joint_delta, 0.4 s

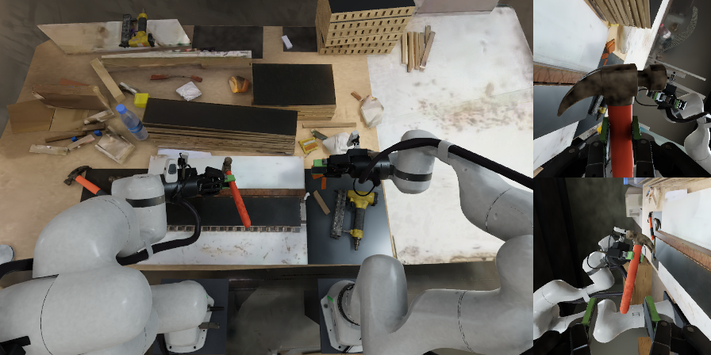R joints 85 -35 -103 -144 53 109 -48, 407 -149 262, 0 100 -3, -1 -3 -100, 57. L joints 6 -11 4 -162 -83 113 43, 377 125 209, 24 -89 -38, 38 -27 89, 28. Camera 53 12 1137, 34 -1 -94, 0 -100 1

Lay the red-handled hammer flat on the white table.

R508485490507506495491501 L412653429644356400634473
